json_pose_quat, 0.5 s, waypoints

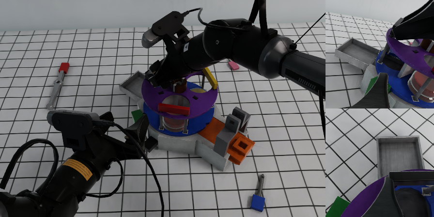R 488 60 141, 46 53 -71, 74 -67 -2, 62. L 344 122 153, 88 -42 -20, -36 -88 30, 73. Camera 17 48 581, 64 1 -77, -1 -100 -2
{"right": {"position": [0.488, 0.060, 0.141], "rotation": [0.162, -0.845, -0.374, -0.346], "gripper": 0.062}, "left": {"position": [0.344, 0.122, 0.153], "rotation": [0.234, 0.772, -0.052, 0.588], "gripper": 0.073}}

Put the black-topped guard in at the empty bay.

{"right": {"position": [0.489, 0.060, 0.138], "gripper": 0.057}, "left": {"rotation": [0.235, 0.772, -0.051, 0.588]}}
